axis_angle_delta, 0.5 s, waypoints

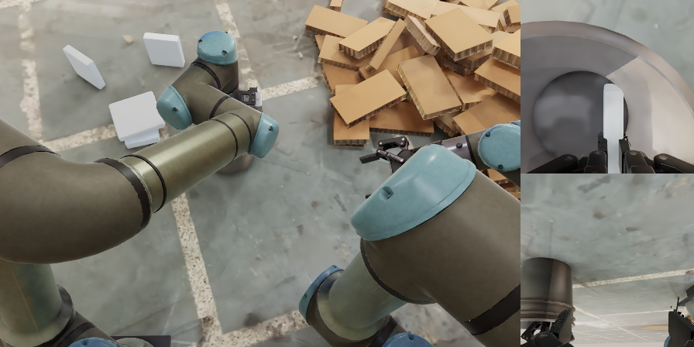R 380 -247 202, 0 84 -54, -100 0 0, 87. L 536 62 116, -6 1 -100, -100 0 6, 12. Camera -4 -18 1017, 44 0 -90, -1 -100 0

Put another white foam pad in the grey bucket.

left position: 1.3 0.5 6.5; rotation: 0.02 1.00 0.03 0.5; gripper: 2.6
